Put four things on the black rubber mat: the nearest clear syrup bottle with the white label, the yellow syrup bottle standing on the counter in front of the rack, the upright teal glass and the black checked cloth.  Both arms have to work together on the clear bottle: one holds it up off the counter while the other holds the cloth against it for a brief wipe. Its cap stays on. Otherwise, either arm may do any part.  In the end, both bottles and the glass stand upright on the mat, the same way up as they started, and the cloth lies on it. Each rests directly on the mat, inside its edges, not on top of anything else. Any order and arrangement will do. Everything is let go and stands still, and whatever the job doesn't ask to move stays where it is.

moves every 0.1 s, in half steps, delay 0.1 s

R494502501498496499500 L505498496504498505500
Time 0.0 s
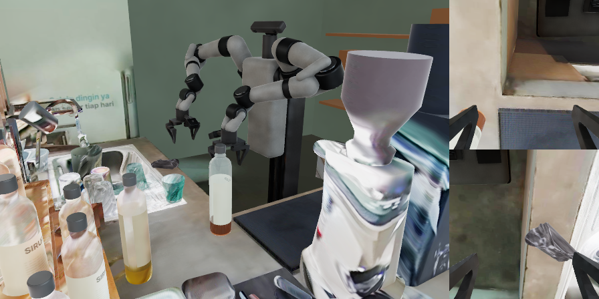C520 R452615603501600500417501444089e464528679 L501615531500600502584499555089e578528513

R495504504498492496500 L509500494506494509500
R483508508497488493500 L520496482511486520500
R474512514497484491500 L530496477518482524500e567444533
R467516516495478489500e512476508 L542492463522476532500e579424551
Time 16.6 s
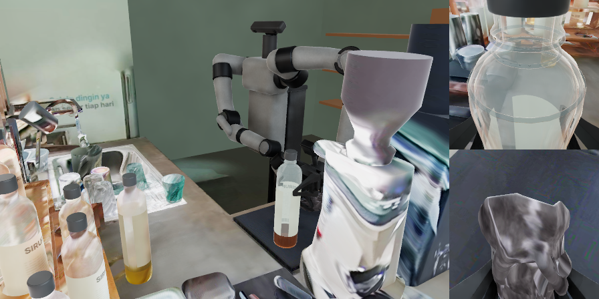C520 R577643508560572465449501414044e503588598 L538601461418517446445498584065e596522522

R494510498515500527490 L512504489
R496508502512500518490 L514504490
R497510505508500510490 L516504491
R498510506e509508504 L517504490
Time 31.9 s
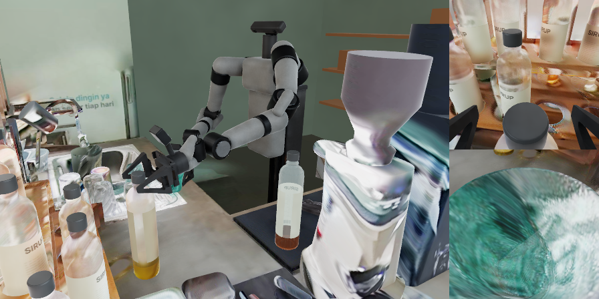C520 R450633532483543412402500519070e481598656 L442582430420516442441500581088e543553513

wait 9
L504504505
L509510511
L514526522
L524542526
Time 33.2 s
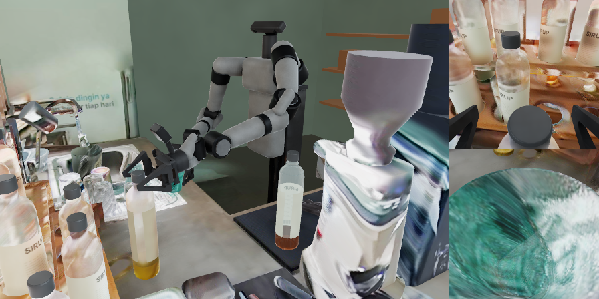C520 R450633532483543412402500519070e481598656 L442581432420515442441501581088e545554513

L524568521
L518576512
L508576506
L501576503
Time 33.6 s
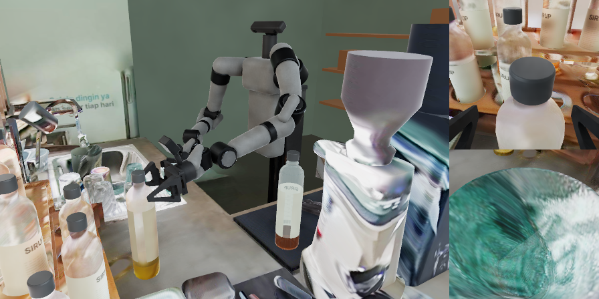C520 R450633532483543412402500519070e481598656 L448594432422516440439502579088e547559513

L484558506
L479538498
L479516498
L481512504
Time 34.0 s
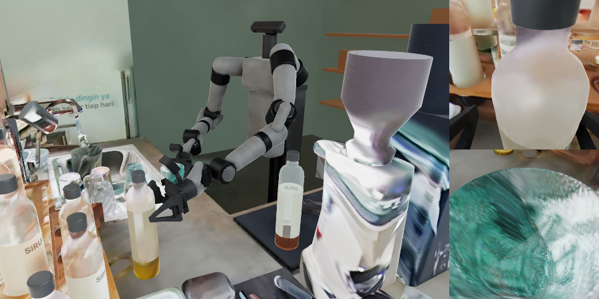C520 R450633532483543412402500519070e481598656 L446605432422518440439501579089e541563516

L486496503501502503460
L489490502501502503460
L494492501501502503460
L496492499499502502460
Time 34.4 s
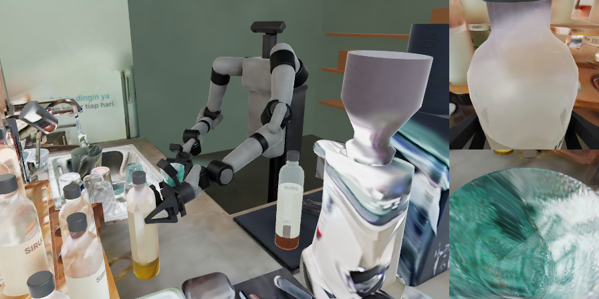C520 R450633532483543412402500519070e481598656 L445605432422518440439501580066e539563517

L494492501499502502460
L494492501501502503460
L496484502
L501476503
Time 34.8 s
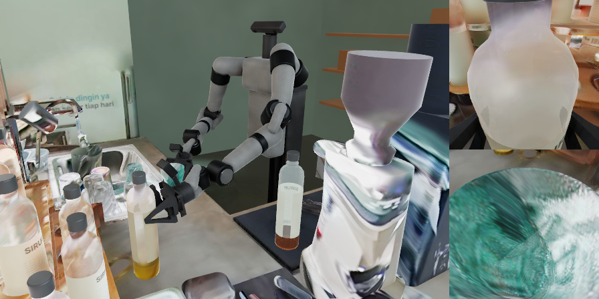C520 R450633532483543412402500519070e481598656 L444605432421518441440500580066e540563517

L500454507
L511434498
L515434489496496502490
L511442488494496501490
